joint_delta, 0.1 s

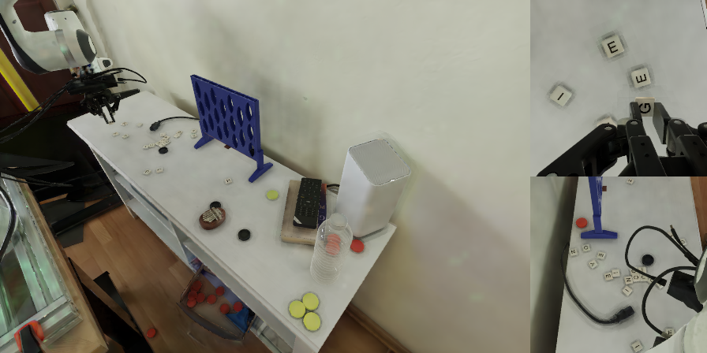R joints 29 50 17 -109 -33 153 -1, 386 446 55, -1 1 -100, -95 30 1, 17. Camera 186 -575 569, 50 52 -69, 70 -71 -3

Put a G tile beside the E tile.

R507517503509466497434483
